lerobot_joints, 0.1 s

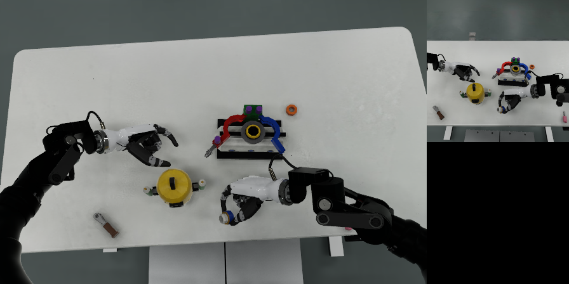R joints 40 -23 29 96 -73 32 -22, 256 -7 66, -61 68 -41, 79 48 -39, 29, tips -42 125 188, -45 173 205, -49 122 152, -69 128 142, -89 134 133. L joints -58 31 -3 -50 32 -42 -9, 409 128 75, -33 -92 -18, 87 -23 -43, 57, tips 37 85 198, 40 173 210, 44 111 155, 65 115 148, 87 119 142. Camera 158 27 959, 30 0 -95, 0 -100 0
{"right_j1.pos": 39.8, "right_j2.pos": -23.1, "right_j3.pos": 28.5, "right_j4.pos": 96.1, "right_j5.pos": -72.8, "right_j6.pos": 31.8, "right_j7.pos": -21.6, "right_grip.pos": 31, "right_thumb_x.pos": -41.7, "right_thumb_y.pos": 124.7, "right_thumb_z.pos": 187.9, "right_index_x.pos": -44.6, "right_index_y.pos": 173.4, "right_index_z.pos": 205.0, "right_middle_x.pos": -49.3, "right_middle_y.pos": 121.8, "right_middle_z.pos": 151.5, "right_ring_x.pos": -68.9, "right_ring_y.pos": 128.0, "right_ring_z.pos": 141.7, "right_little_x.pos": -88.7, "right_little_y.pos": 134.4, "right_little_z.pos": 132.8, "left_j1.pos": -58.4, "left_j2.pos": 31.0, "left_j3.pos": -2.5, "left_j4.pos": -49.7, "left_j5.pos": 32.4, "left_j6.pos": -41.9, "left_j7.pos": -8.9, "left_grip.pos": 56, "left_thumb_x.pos": 37.0, "left_thumb_y.pos": 84.7, "left_thumb_z.pos": 198.2, "left_index_x.pos": 40.0, "left_index_y.pos": 173.5, "left_index_z.pos": 210.2, "left_middle_x.pos": 43.8, "left_middle_y.pos": 111.4, "left_middle_z.pos": 154.9, "left_ring_x.pos": 65.5, "left_ring_y.pos": 115.3, "left_ring_z.pos": 148.4, "left_little_x.pos": 87.0, "left_little_y.pos": 118.6, "left_little_z.pos": 142.2}

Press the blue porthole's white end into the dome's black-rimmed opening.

{"right_j1.pos": 37.7, "right_j2.pos": -21.2, "right_j3.pos": 30.0, "right_j4.pos": 96.3, "right_j5.pos": -64.8, "right_j6.pos": 29.0, "right_j7.pos": -28.9, "right_grip.pos": 0, "right_thumb_x.pos": -41.7, "right_thumb_y.pos": 124.7, "right_thumb_z.pos": 187.9, "right_index_x.pos": -44.7, "right_index_y.pos": 173.2, "right_index_z.pos": 205.0, "right_middle_x.pos": -49.2, "right_middle_y.pos": 121.8, "right_middle_z.pos": 151.4, "right_ring_x.pos": -68.9, "right_ring_y.pos": 128.0, "right_ring_z.pos": 141.6, "right_little_x.pos": -88.7, "right_little_y.pos": 134.4, "right_little_z.pos": 132.7, "left_j1.pos": -57.5, "left_j2.pos": 30.9, "left_j3.pos": -2.5, "left_j4.pos": -52.5, "left_j5.pos": 31.9, "left_j6.pos": -39.3, "left_j7.pos": -7.8, "left_grip.pos": 61, "left_thumb_x.pos": 37.1, "left_thumb_y.pos": 85.6, "left_thumb_z.pos": 198.3, "left_index_x.pos": 40.1, "left_index_y.pos": 172.6, "left_index_z.pos": 210.3, "left_middle_x.pos": 43.8, "left_middle_y.pos": 111.4, "left_middle_z.pos": 154.9, "left_ring_x.pos": 65.5, "left_ring_y.pos": 115.3, "left_ring_z.pos": 148.4, "left_little_x.pos": 87.0, "left_little_y.pos": 118.6, "left_little_z.pos": 142.2}
